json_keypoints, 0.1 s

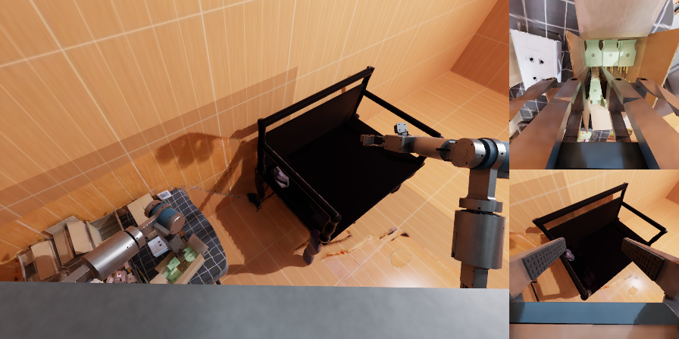R 639 -398 468, 76 1 -65, 0 -100 -1, 93. L 370 308 58, -6 2 -100, -63 -77 2, 14. Base. Camera 53 1 1049, 61 1 -79, 1 -100 0
{"right": {"points": [547.4, -399.1, 545.4, 638.5, -341.6, 468.1, 639.0, -454.3, 467.1]}, "left": {"points": [376.5, 304.9, 177.9, 359.0, 294.6, 58.4, 380.7, 321.1, 57.8]}, "base": [0.0, 0.0, 0.000]}

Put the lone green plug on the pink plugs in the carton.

{"right": {"points": [547.5, -399.3, 545.6, 638.5, -341.7, 468.3, 639.1, -454.4, 467.2]}, "left": {"points": [372.7, 308.0, 177.7, 359.6, 303.1, 58.1, 372.3, 318.6, 57.7]}}
